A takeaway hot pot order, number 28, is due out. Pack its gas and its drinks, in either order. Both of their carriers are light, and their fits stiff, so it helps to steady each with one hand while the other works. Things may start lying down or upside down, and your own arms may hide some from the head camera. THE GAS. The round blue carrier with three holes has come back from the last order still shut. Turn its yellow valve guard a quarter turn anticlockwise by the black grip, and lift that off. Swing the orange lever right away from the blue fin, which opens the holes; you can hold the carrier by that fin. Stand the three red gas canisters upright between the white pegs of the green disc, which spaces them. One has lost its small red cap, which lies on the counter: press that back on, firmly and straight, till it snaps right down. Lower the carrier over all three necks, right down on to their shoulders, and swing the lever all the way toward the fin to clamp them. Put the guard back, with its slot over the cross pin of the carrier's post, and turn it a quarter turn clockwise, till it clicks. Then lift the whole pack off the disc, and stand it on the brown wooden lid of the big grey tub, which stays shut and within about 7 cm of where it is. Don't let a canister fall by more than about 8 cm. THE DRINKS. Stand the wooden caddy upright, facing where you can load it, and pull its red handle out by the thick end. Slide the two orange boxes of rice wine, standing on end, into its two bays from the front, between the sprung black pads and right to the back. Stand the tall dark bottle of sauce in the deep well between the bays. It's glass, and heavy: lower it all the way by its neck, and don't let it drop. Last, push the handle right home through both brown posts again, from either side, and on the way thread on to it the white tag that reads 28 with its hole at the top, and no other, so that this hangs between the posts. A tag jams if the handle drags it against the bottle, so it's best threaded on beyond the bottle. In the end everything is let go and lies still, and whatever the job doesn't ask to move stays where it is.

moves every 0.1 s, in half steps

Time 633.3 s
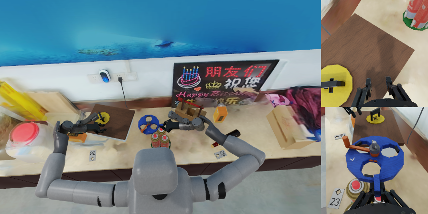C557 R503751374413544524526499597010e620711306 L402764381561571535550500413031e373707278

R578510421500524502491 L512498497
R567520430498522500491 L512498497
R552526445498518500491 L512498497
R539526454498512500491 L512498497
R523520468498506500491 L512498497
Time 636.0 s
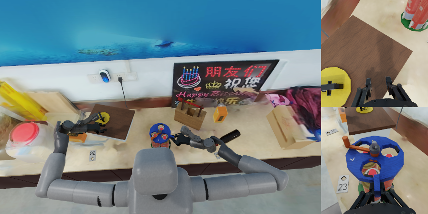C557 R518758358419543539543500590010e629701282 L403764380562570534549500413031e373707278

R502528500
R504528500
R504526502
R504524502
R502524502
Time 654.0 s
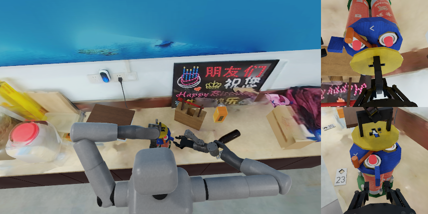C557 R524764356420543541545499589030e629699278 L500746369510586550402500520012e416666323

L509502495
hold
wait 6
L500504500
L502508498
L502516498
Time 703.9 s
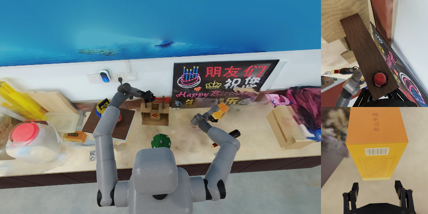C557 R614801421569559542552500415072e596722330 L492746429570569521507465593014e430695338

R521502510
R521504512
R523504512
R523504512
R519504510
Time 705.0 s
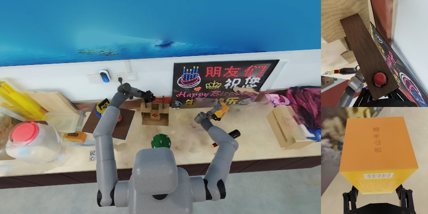C557 R621803425569558542552500415072e594723331 L492746429570569521507465593014e430695338

R500500500500500502460
R500500500500500502460
R502500500500500500460
R502500500500500500460
R502500500500500500460
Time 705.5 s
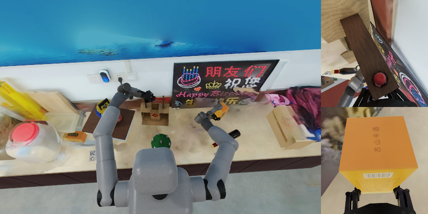C557 R621803425569559542552500415062e594723330 L492746429570569521507465593014e430695338

R502500498500500500460
R502500500
R500500500
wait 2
R500488498
R500476498
R495462506500496500490
R491456513500492500490
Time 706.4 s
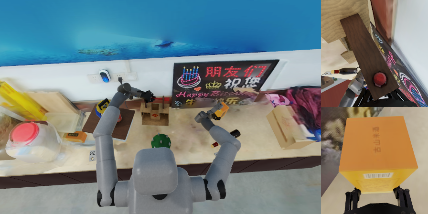C557 R620799425568560542553499415062e597721330 L492746429570569521507465593014e430695338

R468464517502484502490
R448476517502476502490
R420482500500470502490
R401480484500468502490e532492477
R390480471502470502490e528498477
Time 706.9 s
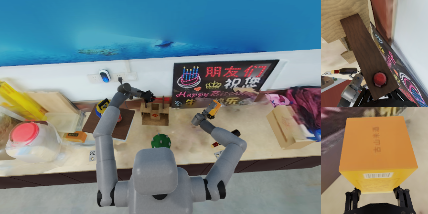C557 R602795424555562556571500430062e602717326 L492746429570569521507465593014e430695338

R387486461502474502490
R386490455502476502490
R386488455502476500490
R388488453504478500490
R386488453504478500490
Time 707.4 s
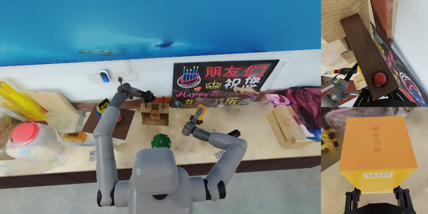C557 R574793412542561567584501446062e603717326 L492746429570569521507465593014e430695338

R384492451502478498490
R384494451502480498490
R382496452502480500490
R384496455502478500490
R385486465506476497490e399422571
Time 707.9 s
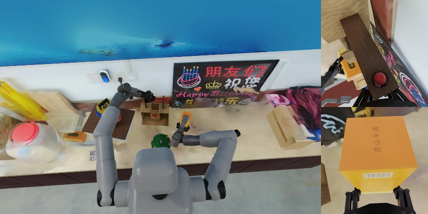C557 R545794398531561573592501460062e591713335 L492746429570569521507465593014e430695338

R385490465506478497490e386434561
R382492473505474494490
R384502475502474496490
R395510486502476498490
R406516495502476500490e433504512
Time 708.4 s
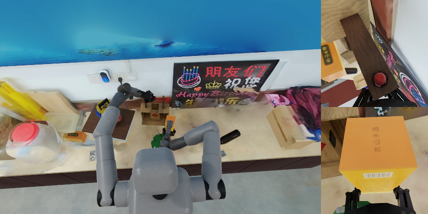C557 R516796391515560579598500481062e569707344 L492746429570569521507465593014e430695338

R429518507502480500490e451502507
R446514519502482500490
R468510519502490500490
R481508512502494500490
R489502509
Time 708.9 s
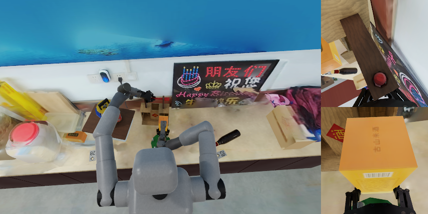C557 R506799394506559580600500492062e562709345 L492746429570569521507465593014e430695338

R495498506
R498496504
R498496504
R500496504
R498496502
R500496502
R500496502
R500496502
R500496502
R500496502
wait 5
R503502506500494500490 L498504498
R505504513502488500490 L498508496
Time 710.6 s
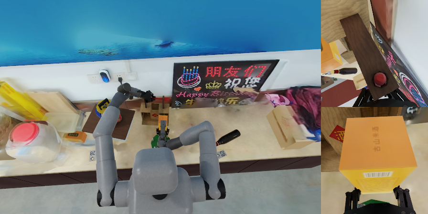C557 R505799395503559581600501496062e563708345 L492746429570569521507465593013e430695338

R512506517504484500490 L498510496
R512506517504482500490 L496510496
R512504519502490498490 L496510496
R508502521 L496510496
R504502524e518516496 L496510496
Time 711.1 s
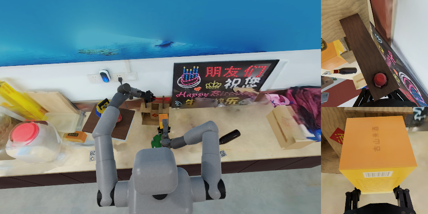C557 R507800400495557582600500506062e568708344 L492746429570568521507464593013e429694338

R504500524e521518494 L498510496
R502504516 L498510496
R501502514 L496510496
R501500512 L496510496
R501500510 L498510496
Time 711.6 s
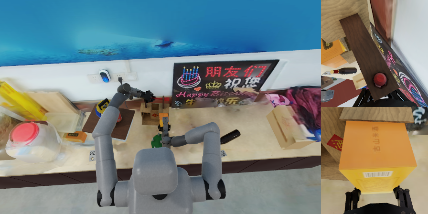C557 R508800404495557582600500506062e570710343 L492746429570568521507464593013e429694338

R501500508 L498510496
R503500506e513510495 L496510496
R505502507e515512495 L496510496
R506502505 L498510496
R503500506 L498510496
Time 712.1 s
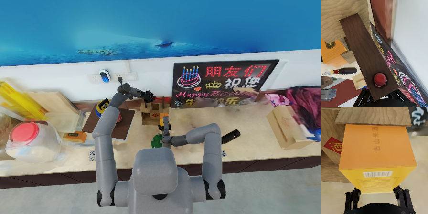C557 R509800405495557582600500505062e572711343 L492746429570568521507464593013e429694338

R501500506 L496510496
R501500510 L496510496
R501500512500504500490 L498510496
R499500512500506500490 L498510496
R497500514500508500490 L496510496
